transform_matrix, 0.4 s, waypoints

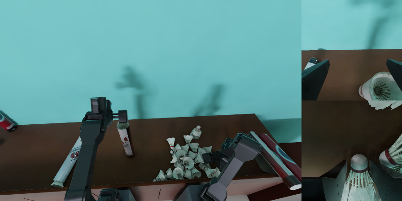R 260 -400 26, 29 6 -96, -16 99 1, 35. L 351 237 443, 77 3 -64, 1 -100 -2, 86. Camera -89 48 983, 70 -3 -71, -5 -100 -1
right matrix: -0.944 -0.160 0.289 0.260 -0.150 0.987 0.056 -0.400 -0.294 0.010 -0.956 0.026; gripper: 0.035
left matrix: 0.638 0.014 0.770 0.351 -0.009 -1.000 0.026 0.237 0.770 -0.024 -0.638 0.443; gripper: 0.086

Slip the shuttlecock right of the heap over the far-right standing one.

right matrix: -0.944 -0.161 0.289 0.262 -0.152 0.987 0.056 -0.399 -0.294 0.009 -0.956 0.020
left matrix: 0.637 0.014 0.771 0.351 -0.009 -1.000 0.026 0.237 0.771 -0.024 -0.637 0.443
